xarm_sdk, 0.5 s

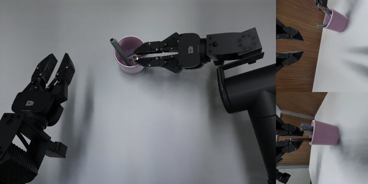R 465 32 136, 5 91 -40, -99 0 -12, 14. L 445 215 195, 88 -11 -47, 3 98 -18, 33. Camera 301 14 702, 14 4 -99, 0 -100 -4
right.set_servo_cartesian([464.8, 32.4, 136.0, -163.0, 65.0, -74.7])
right.set_gripper_position(107)
left.set_servo_cartesian([444.8, 214.6, 195.0, -159.4, 59.9, -163.7])
left.set_gripper_position(260)

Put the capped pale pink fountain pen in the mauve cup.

right.set_servo_cartesian([465.7, 33.4, 136.8, -162.3, 64.8, -73.9])
right.set_gripper_position(247)
left.set_servo_cartesian([444.9, 214.7, 195.0, -159.5, 59.9, -163.7])
left.set_gripper_position(270)
